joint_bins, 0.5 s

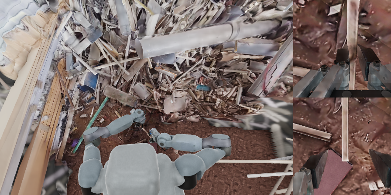R joints -28 37 -61 117 79 -34 42, 278 -99 141, 27 22 -94, 61 -79 -1, 61. L joints 18 -74 50 -74 -140 -8 -74, 399 -1 89, -1 0 -100, 61 -79 0, 13. Camera 33 -49 1522, 41 -2 -91, -8 -100 -1

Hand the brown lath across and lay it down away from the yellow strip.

142 133 112 127 139 137 136 152 123 129 135 128 121 125 131 18
